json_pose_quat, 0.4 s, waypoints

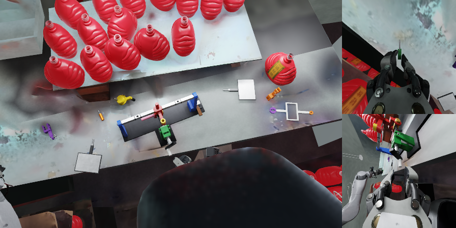R 305 -28 66, 82 52 -25, 0 -44 -90, 27. L 425 603 62, 38 32 -87, 63 -78 -2, 8. Camera 163 35 1042, 31 -8 -95, -26 -97 0
{"right": {"position": [0.305, -0.028, 0.066], "rotation": [0.471, -0.752, 0.244, -0.391], "gripper": 0.027}, "left": {"position": [0.425, 0.603, 0.062], "rotation": [0.093, -0.912, -0.319, -0.241], "gripper": 0.008}}

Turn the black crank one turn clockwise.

{"right": {"position": [0.307, -0.028, 0.064], "rotation": [0.460, -0.760, 0.201, -0.412]}, "left": {"gripper": 0.000}}
